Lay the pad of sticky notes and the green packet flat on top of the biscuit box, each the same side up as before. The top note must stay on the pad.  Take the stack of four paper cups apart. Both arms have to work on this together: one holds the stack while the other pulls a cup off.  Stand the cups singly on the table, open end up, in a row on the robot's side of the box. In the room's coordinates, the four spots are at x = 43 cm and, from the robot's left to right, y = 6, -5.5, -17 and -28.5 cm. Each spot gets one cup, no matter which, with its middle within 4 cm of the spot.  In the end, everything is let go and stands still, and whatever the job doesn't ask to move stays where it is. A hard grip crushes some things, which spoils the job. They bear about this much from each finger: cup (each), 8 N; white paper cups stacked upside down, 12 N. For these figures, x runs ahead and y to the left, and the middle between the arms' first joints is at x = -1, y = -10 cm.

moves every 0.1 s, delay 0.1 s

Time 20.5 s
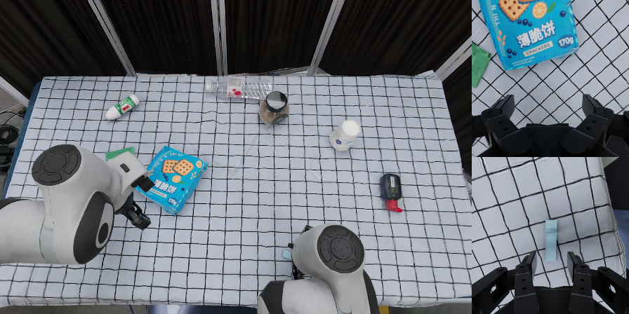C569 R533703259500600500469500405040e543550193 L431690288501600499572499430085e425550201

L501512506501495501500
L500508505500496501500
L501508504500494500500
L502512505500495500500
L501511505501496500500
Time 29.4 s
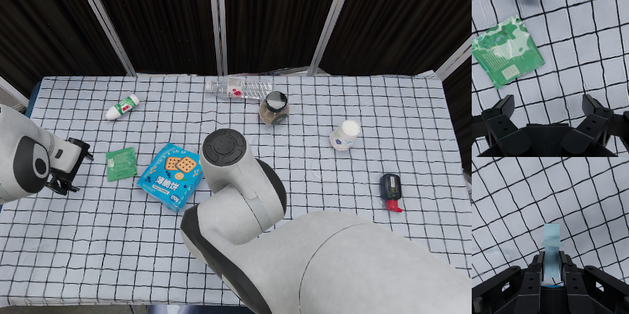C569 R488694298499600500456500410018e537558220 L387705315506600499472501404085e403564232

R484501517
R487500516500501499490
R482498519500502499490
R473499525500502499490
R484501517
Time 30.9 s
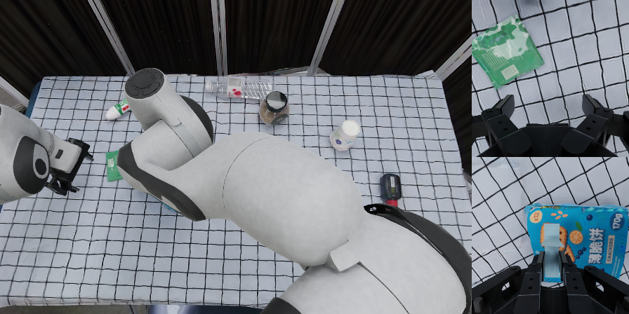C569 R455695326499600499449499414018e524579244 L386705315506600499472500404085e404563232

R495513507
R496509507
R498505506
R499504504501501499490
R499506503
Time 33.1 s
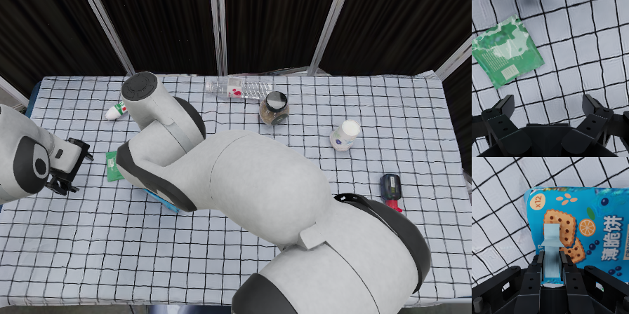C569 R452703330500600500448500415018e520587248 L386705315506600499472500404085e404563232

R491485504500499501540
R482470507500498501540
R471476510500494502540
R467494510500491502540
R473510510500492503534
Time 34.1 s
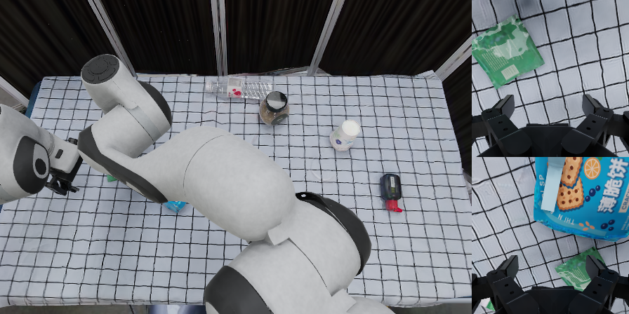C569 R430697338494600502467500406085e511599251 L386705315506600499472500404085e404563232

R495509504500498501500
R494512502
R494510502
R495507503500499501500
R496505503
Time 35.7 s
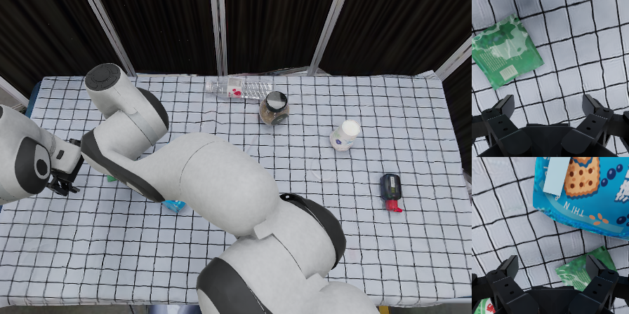C569 R426708340493600502471500404085e508610254 L386708315506600498472500404085e403564234

R498517502 L499518502
R498512501 L500513502
R499516500 L502516500
R499514502 L501514501
R499503502 L500504501
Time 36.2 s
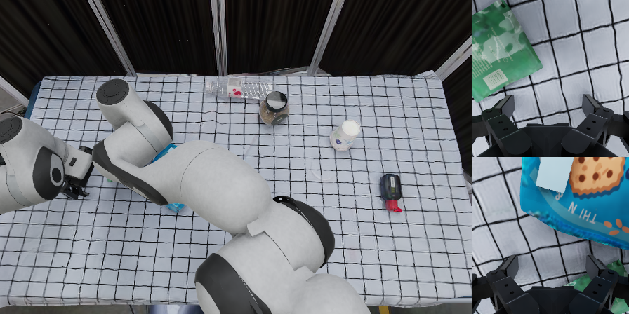C569 R425719340493600502471500404085e506617255 L387719315506600498472500404085e400570240

R499500501 L500500501
R499502499 L502502500
R499503500 L501503500
R498502501 L501504500
R498502501 L501503500
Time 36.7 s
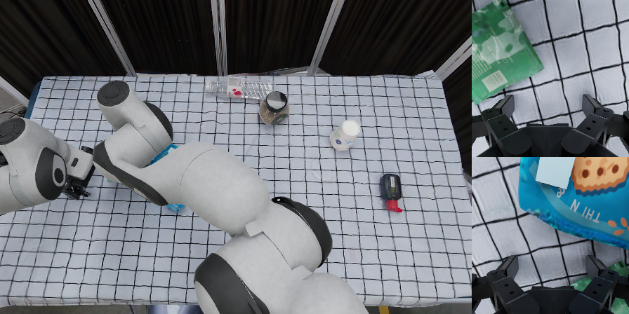C569 R425720340492600502471500404085e506618255 L387720315506600498472500404085e400571241

R498503500 L502502501
R497503500 L503502501
R497502500 L503502501
R496502500 L504502501
R497502499 L505502501
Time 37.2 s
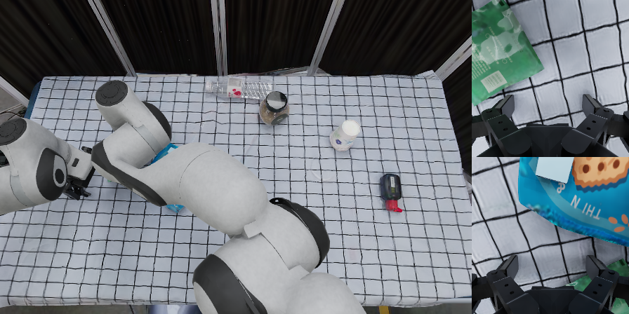C569 R424720340493600502471500404085e505619254 L387720315505600498472500404085e400571242

R497502499 L505502501
R497502499 L504502500
R497502500 L504502500
R497502500 L504502500
R497502500 L505502500
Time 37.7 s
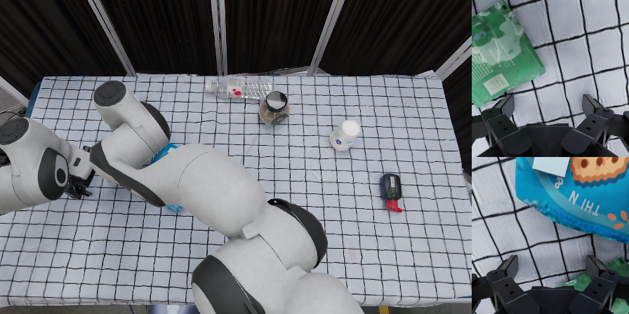C569 R423720340493600502471500404085e505620254 L388720316505600498472500404085e400571242

R496502499 L505501500
R496502499 L505501499
R496502499 L505501499
R495501499 L506501500
R494501499 L507500500
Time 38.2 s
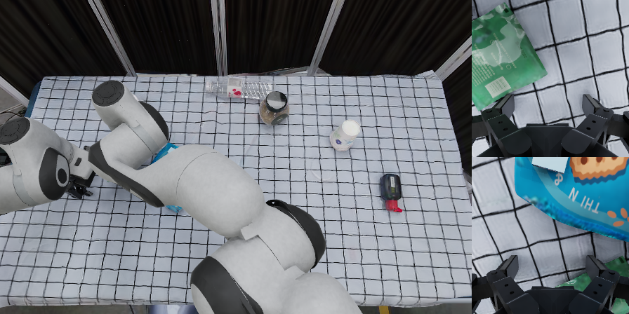C569 R423720340493600502471500404085e504621254 L389720316505600498472500404085e401571242

R493500499 L508500500
R493495499 L508495500
R494490498 L508490500
R494478498 L508477499
R494469497 L508469499
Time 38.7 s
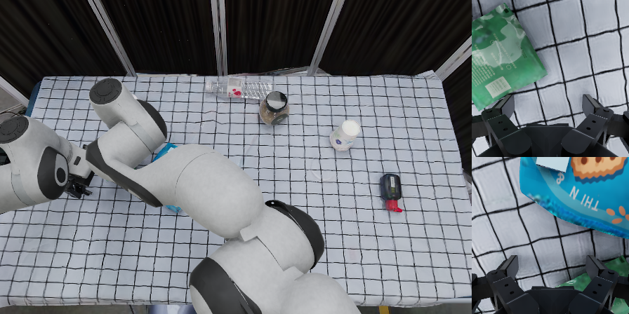C569 R423717341494600503472501404085e504620254 L389717316505600499473500404085e402570240

R494464497 L508464499
R494465496 L508465498
R494481496 L508481498
R494495496 L508495498
R494504497 L508505499
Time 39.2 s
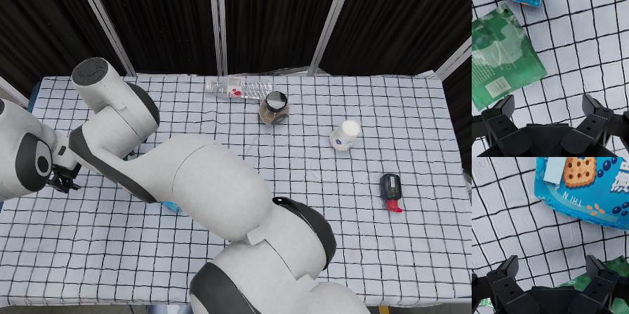C569 R423702340494600502472501404085e505611253 L389702316504600498473500404085e406562231

R493502499 L507503501
R493498499 L507499501
R493498498 L507499500
R493499498 L507500500
R493499498 L507500500
R493499498 L507500500
R493499498 L507500500
R493499498 L507500500
R493499498 L507500500
R493499498 L507500500
R505486490500508502500 L514487501499509499500
R518473482500515502500 L520474501499516499500
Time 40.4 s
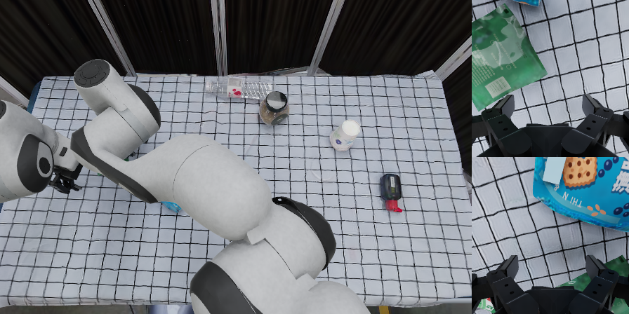C569 R424703340494600502469500405085e506609252 L389703316504600499470500405085e406562231

R526466476500517502500 L527467500499518498500
R524470475500517502500 L528473499500517498500
R521484477500516502500 L527487499500516498500
R521490479501515502500 L528492498500514499500
R516493484501511502500 L525495498499511499500
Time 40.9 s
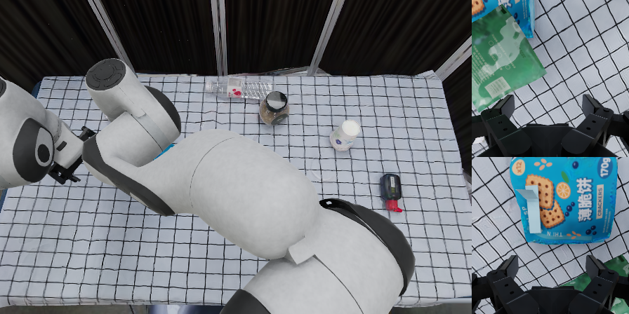C569 R439690330495600503443500418085e517585246 L399690317504600497443500418085e411558225

R515495483501511502500 L526497496499511499500
R518499482501512502500 L529501497499513499500
R520500483501511502500 L531502496500511499500
R519499483501512502500 L531501496500511499500
R519499482501513502500 L531501496500513499500
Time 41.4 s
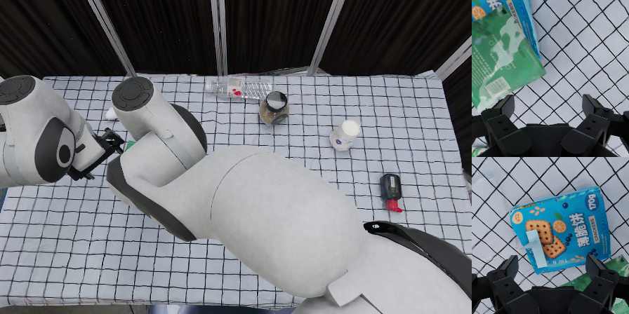C569 R452689321496600504427500432085e523573238 L410689317503600496427500431085e414557224

R517499483502511502500 L530502495499512499500
R518502484502512502500 L531505496499512499500
R518505482501515502500 L531508497499514499500
R511504488501510502500 L524508497499510499500
R503513497502503502500 L515516496499504499500
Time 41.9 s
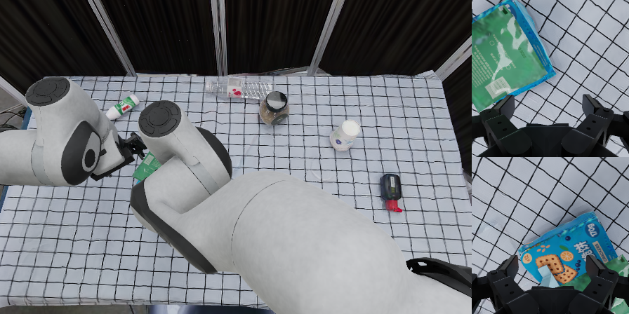C569 R465691311498600505414501450085e527566230 L423691316503600495414500450085e416557225

R496519502 L507522496
R498523502 L509527495
R498511503e491505503 L508515497
R495505504e491503500 L506508498
R494506503 L504509497
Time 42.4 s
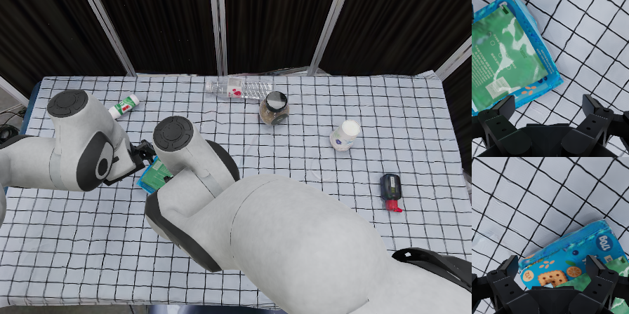C569 R467700310497600506413501451085e526568233 L425699316503600495413500451085e414560231

R495511503 L505514496
R496509504 L506513498
R495505504 L505509497
R495504504 L505507497
R496505504 L506509497
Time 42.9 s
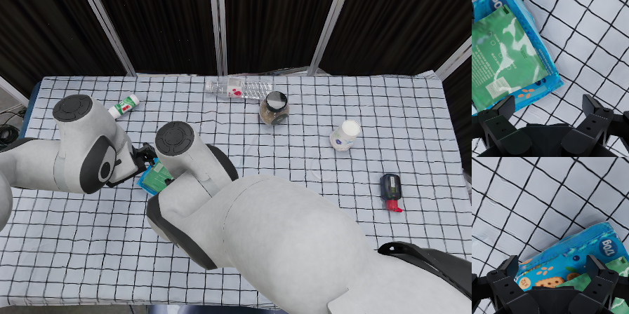C569 R466704310497600506413500451085e524570234 L425704316503600495413500451085e414562233

R496506504 L506510497
R495503504 L505507498
R495500504e493502498 L505503498
R495498504e493501497 L505501497
R495498503 L505501497
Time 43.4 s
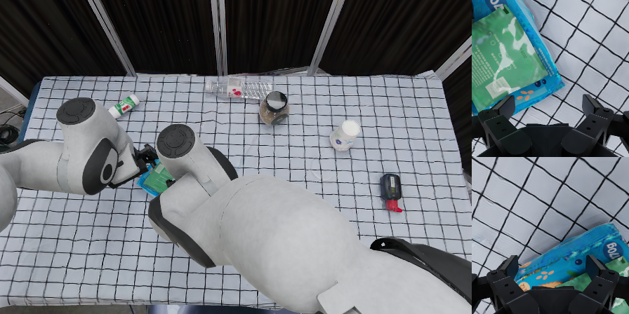C569 R466707310497600506413500451085e523571235 L425706316503600495413500451085e413563235

R495498503 L505502496
R496498503 L505501496
R496498503 L506501496
R495498503 L506501496
R495498503 L505501496
R496498503 L505501496
R496498503 L505501496
R495498503 L505501496
R495498503 L506501496
R496498503 L506501496
R501498499 L500501501
R506498495 L495501505
R505474495502503504500 L496486504
R503451497502504506500 L498470502
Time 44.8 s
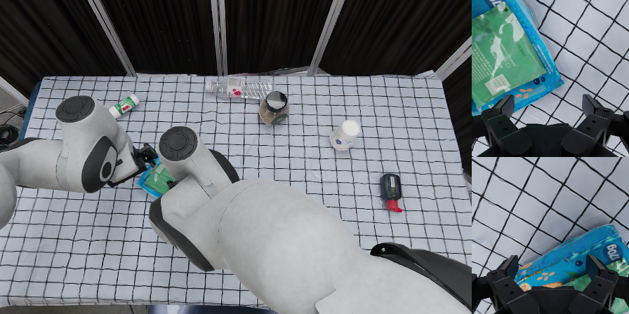C569 R467705309496600507412500452085e523569232 L424706317503600494413500451085e413563234

R504437500503504508500 L501458498
R508444498502504508500 L502460497
R518467502503505510500 L505471498
R527481505504506511500 L508476499
R529490505504505510500 L510479500
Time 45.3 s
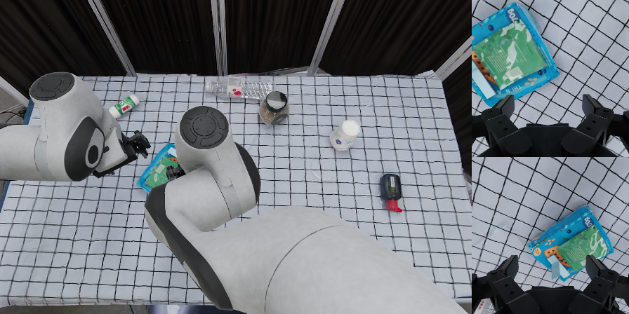C569 R472680311482597514409489459085e532557218 L425688317503600494413500451085e417557224

R528494504504504509500 L512485500499497497500
R527495505504505510500 L515491500498494494500
R535499507504506510500 L517494501498494492500
R525500504503503507500 L512495501499496495500
R520498504503503507500 L514497501498496495500
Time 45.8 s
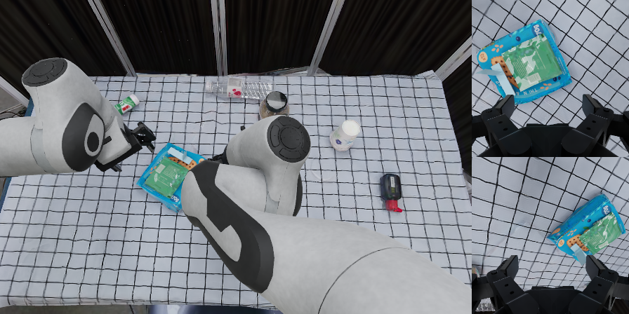C569 R489678315467592523409476467085e538554212 L431681318511599493417505445085e419556222

R524497505504505509500 L519499500498495494500
R537498507505505510500 L524498502498495492500
R526499505503503506500 L515499501499496495500
R521498505502503506500 L515499501498496495500
R525497506503505508500 L519499502498495494500
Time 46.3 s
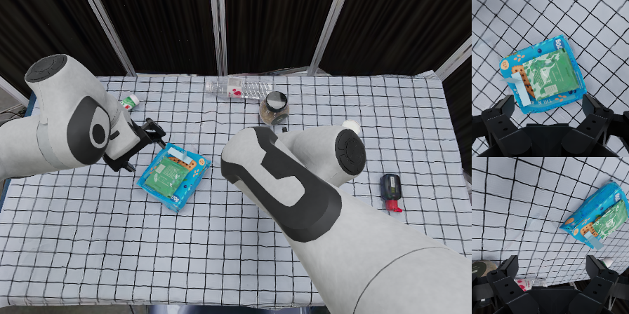C569 R502677318457585531411466471085e541554211 L440680318521597491422511438085e419556223

R538497508505505511500 L524499502498494493500
R527498505503503507500 L516499501499496496500
R521499505503503506500 L515499501499496495500
R523498506503505508500 L519498502498495494500
R537498509505506510500 L523499502498494493500
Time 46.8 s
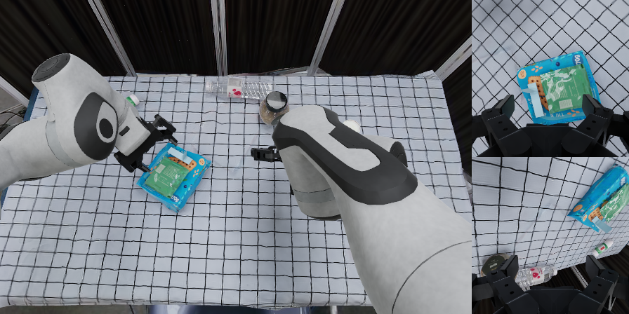C569 R515675321449576539414455476085e545554211 L449679318531595490430516431085e419557224

R529499506503503507500 L516499502499496495500
R521500505503503506500 L515499502499496495500
R523499507503505508500 L518499502498495494500
R537498509505506510500 L523499502498494493500
R528500506503503507500 L516499501499496495500
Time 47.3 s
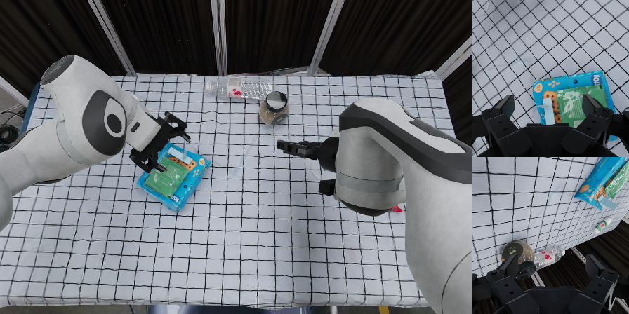C569 R531674325442565549420443480085e549554213 L459679319541591490438520424085e419558226

R522500506503503506500 L515499501499496496500
R523498507503505508500 L518499502499495494500
R537498508504506510500 L524499502499494493500
R528501504503503507500 L515499502499496495500
R522500506503503506500 L514499502499496496500
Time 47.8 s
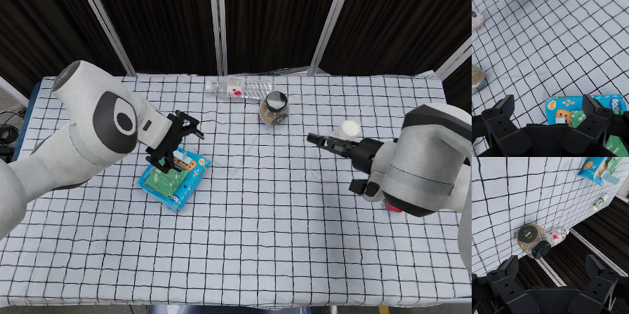C569 R547674329437553557428433482085e556556217 L469678320551586492448523418085e420558228

R524497508503505507500 L518498503498495494500
R537497509504506510500 L524499502498494493500
R527500505503503507500 L516500502499496495500
R522501506503503506500 L514499502500496496500
R525498508503505507500 L518498502499494494500
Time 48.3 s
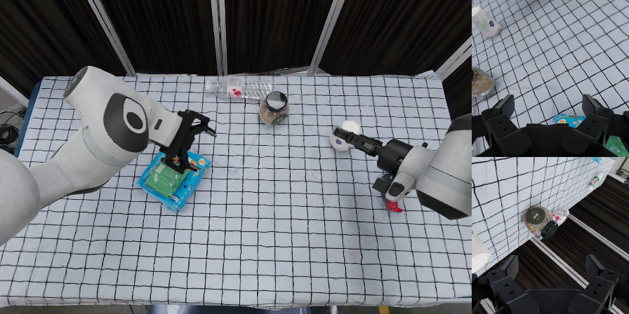C569 R560673332435541564436425483085e564560222 L477677320559581493457524413085e420559230

R537497508504506510500 L523499502498493493500
R528501504503503507500 L515501501499496496500
R522500506503503507500 L514499502499496496500
R525498509502505508500 L518497503499494494500
R537497508504506510500 L523499502499494493500
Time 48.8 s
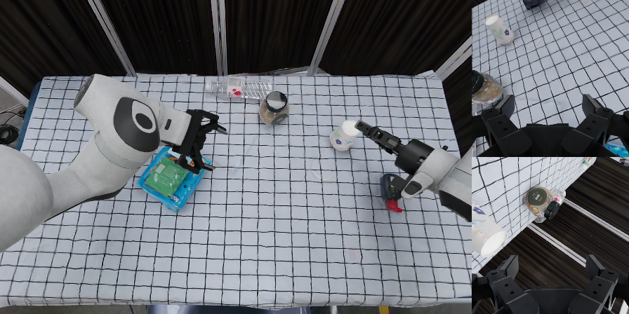C569 R574672336436528571446418483085e570564226 L486676321566575497468525409085e420560231

R527501504503503506500 L515501501499496496500
R508501502486506520500 L520500502498494494500
R496499502470510535500 L529499505498491490500
R499498501468511537500 L537502505498490489500
R502499499480507522500 L520504503499494494500
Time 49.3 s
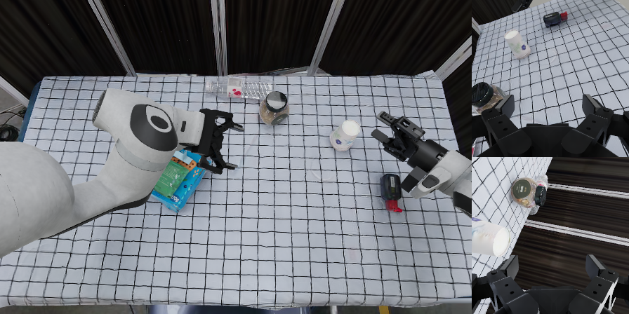C569 R582672338437520575483402512085e576568228 L500676322576565502483524404085e421563235

R501500499479507523500 L518501505499494494500
R500500499469510536500 L525501507498492491500
R501499500468510538500 L536507506498491489500
R502499499480506523500 L521508504499494495500
R501500500479507524500 L517505506499495495500
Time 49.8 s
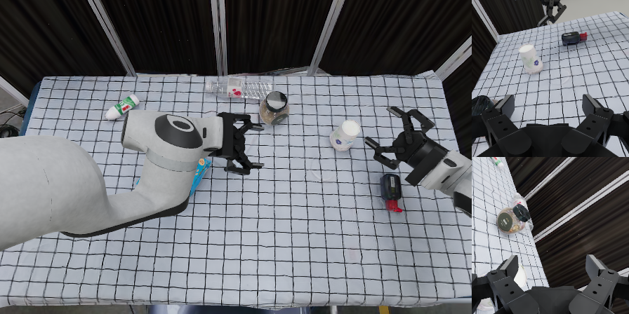C569 R582672338437521575536422551085e576568228 L512678324584554509497521402085e421567242

R500501500470510536500 L523504508498493493500
R499514501476508528500 L534512508498492492500
R500527502485505517500 L533517508498492493500
R499536503488505514500 L530513510499492492500
R499533505488505514500 L527514511499492492500
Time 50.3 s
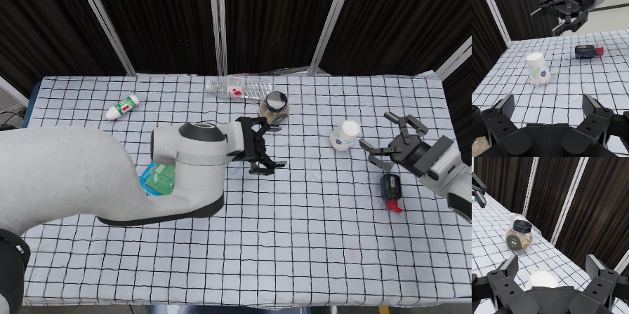C569 R582679338437521575570474567085e578571231 L528683327588543518513516402085e423578252

R499529505488504514500 L528517510498492493500
R499530504488504514500 L529516511498492493500
R500519503494503508500 L529515511498492493500
R501505501 L528516510498492493500
R502495500 L526515510499493494500
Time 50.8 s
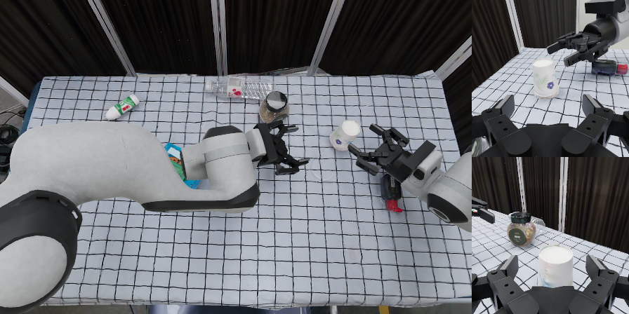C569 R580693339437520575576500564085e583580238 L543692332590532529528508404085e428592262

R501498499 L521513509499494495500
R500502498 L517509507499495496500
L508504505500497498500
L506504504499498498500
L507504504499497497500
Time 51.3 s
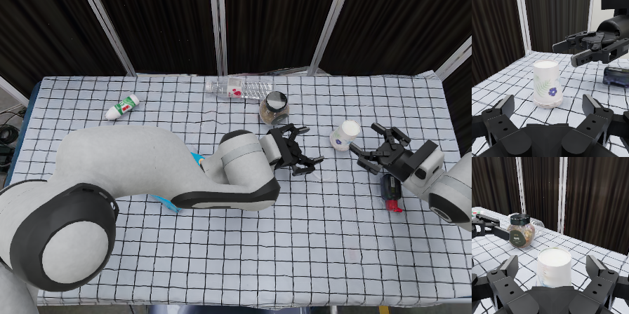C569 R581692339437520575577500564085e583579238 L552697335590525535536504407085e434601265

L509506503499497497500
L508505502
L506502504500498499500
L505502504
Re505500496 L506505502500498498500
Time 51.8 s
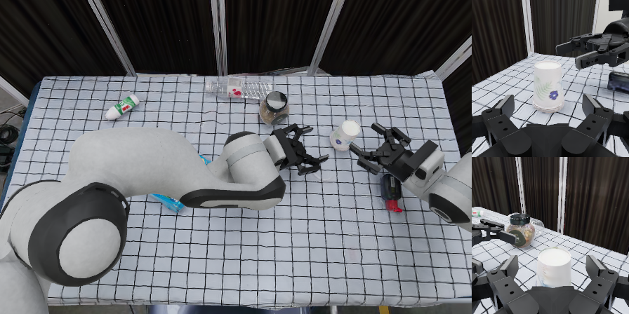C569 R581692339437521575577500564085e583579238 L556699336590522538539501408085e436605266

Re506500496 L506504503
L502502503
hold
R498501501
hold
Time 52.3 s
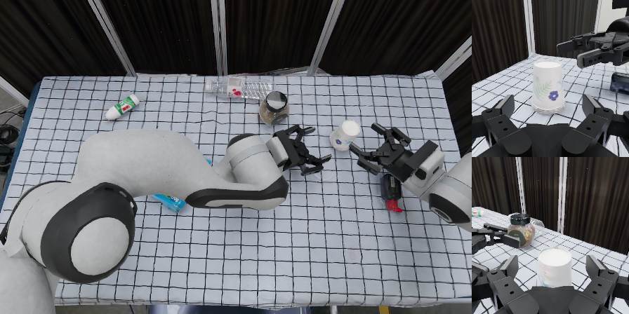C569 R581692339437521575577500564085e584579237 L558700337590521539540500408085e437607267

hold
hold
hold
hold
hold
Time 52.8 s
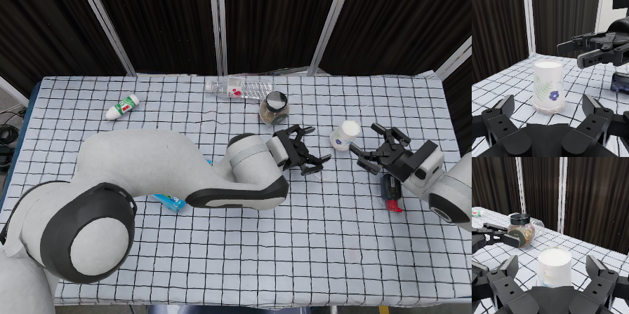C569 R581692339437521575577500564085e584580237 L558700337589521540540500409085e437607267

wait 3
R494507511
R487514521
R480517527
R480514525
R489506516
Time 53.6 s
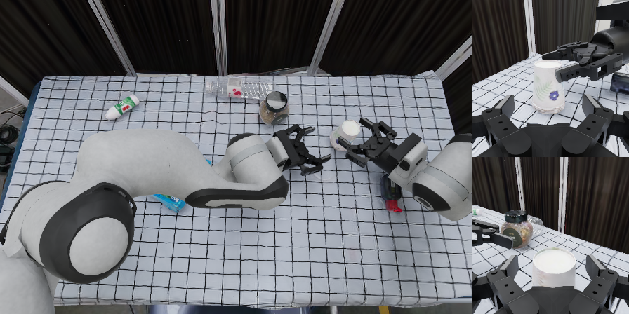C569 R574697348437520575577500564085e584585242 L557700337589521540540500409085e437607267

R495503509
R498502503
R498501503
R498501502500500500469e505501498
R499500501500500500469e506501497
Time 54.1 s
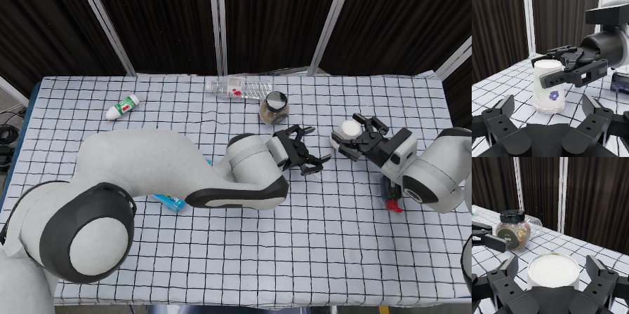C569 R572699351437520575577500564083e583587244 L557700337589521540540500409085e437607267

R501500499500500500471
R501500499500499500481
R498500500499499500490
hold
R500488500
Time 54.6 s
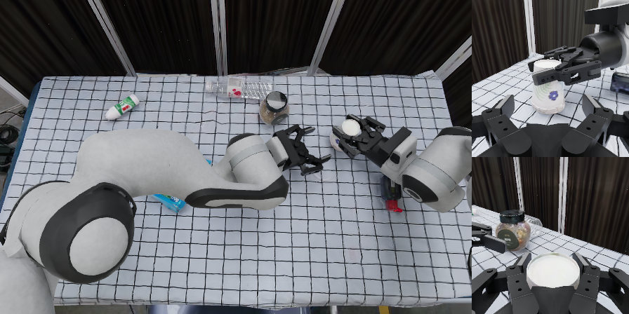C569 R572699352437521575577500564053e584587243 L557700337589521540540500409085e437607267

R501475499
R500466498
R499468497
R499485498
R499498499
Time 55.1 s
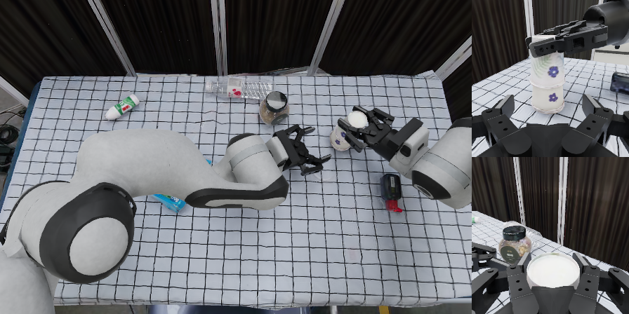C569 R572686352437521575577500564053e581580239 L557700337589521540540500409085e437607267

R500504499
hold
R500498501
hold
hold
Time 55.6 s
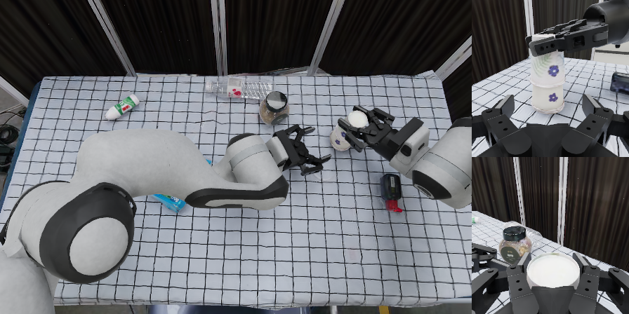C569 R572687352437521575577501564053e581579239 L557700337589521540540500409085e437608267

hold
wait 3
L513505506
L526511512
L524511510
L523512510
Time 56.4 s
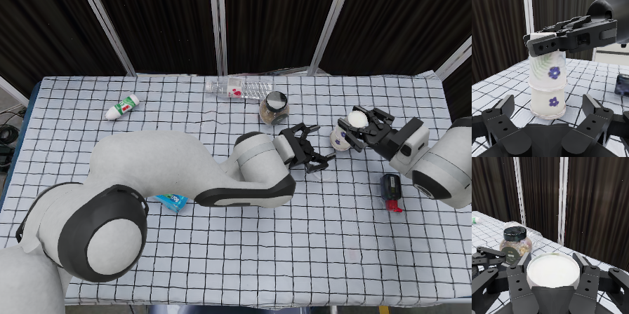C569 R572686352437521575577501564053e581579238 L563702339589521540540500409085e442612267

L521510514
L518509513
L524513509
L525511513
Re506501496 L519509513
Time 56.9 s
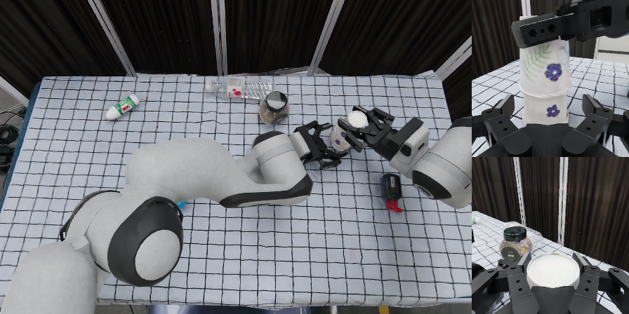C569 R572686352437521575577501564053e581579238 L574707344589521540540500409085e452622265

Re507501496 L520511509
L519509510
L518508511
L515508505
L506503503
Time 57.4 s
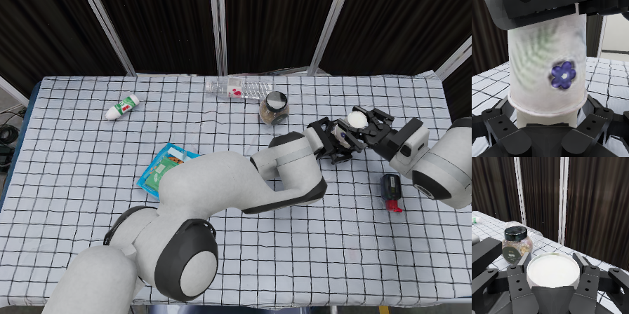C569 R571687351437521575576501565053e582579238 L584712348589521540540500409085e463634260

R502500500 L501500505
L501501501500500500475
L502502499499500500475
L502501500500500500478
Re505500497 L501500501500500500487
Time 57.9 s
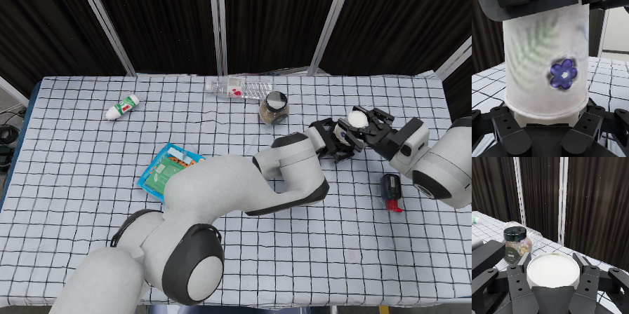C569 R572686352437521575577501564053e582579237 L584712349589521540541500409068e465636259

R500487500e501493492
R500474499
R500465499
R498467498
R499485499515495482500
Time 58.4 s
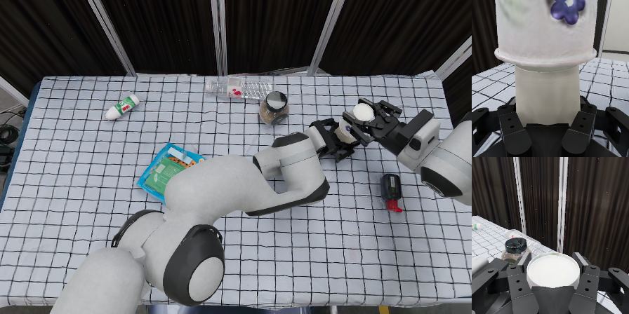C569 R572676352437521575577500564053e581574233 L585712349589521540541500409059e466636259

R501498498530490465500
R500504499534489460500
R498501501533489461500
R500499501520494476500
R501499500521494475500 L500501500500500500525
